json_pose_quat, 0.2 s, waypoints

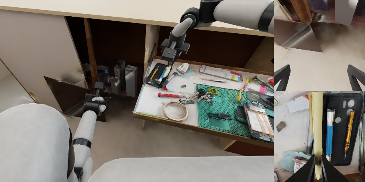R 563 -101 82, 1 1 -100, 46 89 1, 9. L 598 273 -195, 75 13 -65, -1 -98 -21, 89. Base. Camera 63 60 419, 70 -2 -71, -2 -100 1
{"right": {"position": [0.563, -0.101, 0.082], "rotation": [0.003, 0.239, 0.971, 0.005], "gripper": 0.009}, "left": {"position": [0.598, 0.273, -0.195], "rotation": [0.092, -0.906, 0.050, -0.411], "gripper": 0.089}, "base": [0.000, 0.000, 0.000]}

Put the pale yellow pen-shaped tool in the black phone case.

{"right": {"position": [0.568, -0.069, 0.067], "rotation": [0.000, 0.230, 0.973, 0.002], "gripper": 0.000}, "left": {"rotation": [0.093, -0.905, 0.050, -0.411]}}
